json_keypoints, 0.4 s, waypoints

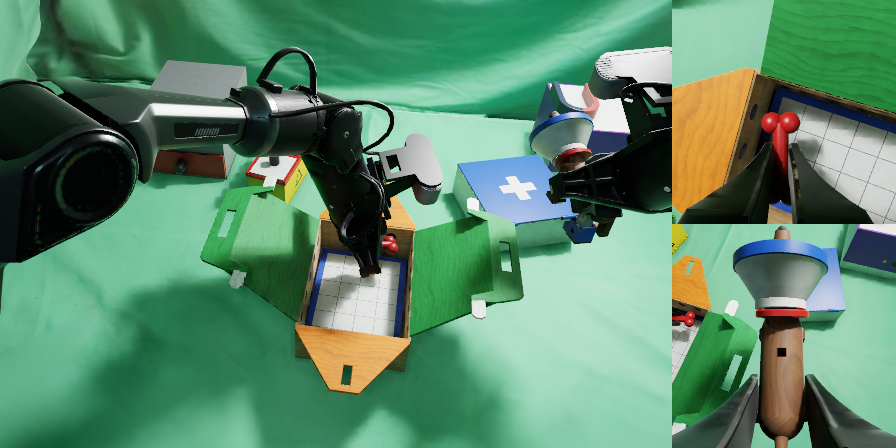R 319 -205 215, 57 16 -81, 27 -96 0, 30. L 380 5 64, 24 -28 -93, -95 -27 -16, 10. Camera -130 16 575, 72 5 -69, 10 -99 4
{"right": {"points": [250.8, -223.7, 312.6, 311.9, -180.8, 215.4, 325.4, -228.8, 215.5]}, "left": {"points": [351.4, 38.6, 175.4, 365.9, 0.8, 61.4, 394.3, 8.7, 66.3]}}

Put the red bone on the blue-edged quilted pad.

{"right": {"points": [250.8, -223.7, 312.6, 316.1, -195.2, 215.5, 321.5, -214.5, 215.5]}, "left": {"points": [351.0, 38.3, 144.1, 370.7, 1.7, 31.1, 389.7, 7.0, 34.5]}}
